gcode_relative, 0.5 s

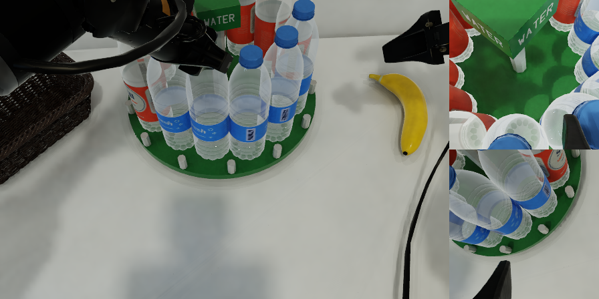R 349 -225 251, 43 52 -73, 43 -83 -34, 100. L 349 51 256, 48 -33 -81, -59 -81 -2, 30. Camera -8 10 587, 54 3 -84, -1 -100 -4

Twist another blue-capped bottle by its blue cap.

T1 G91 G1 X0.0 Y0.0 Z0.0 A0.0 B0.0 C0.0 S99.8
T2 G91 G1 X-0.1 Y4.5 Z-1.5 A-0.3 B0.7 C19.6 S18.6
